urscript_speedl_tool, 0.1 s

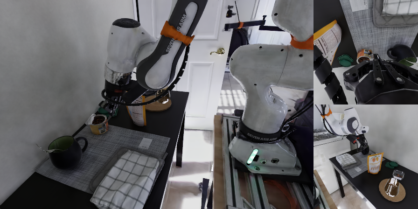R -193 362 524, -33 93 17, -48 -1 -88, 3. Camera 534, -2 54 84, 100 4 0

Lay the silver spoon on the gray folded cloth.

speedl(in_tool([0.014, -0.001, 0.032, 0.00, -0.03, 0.06]), a=5)
rq_move(254)
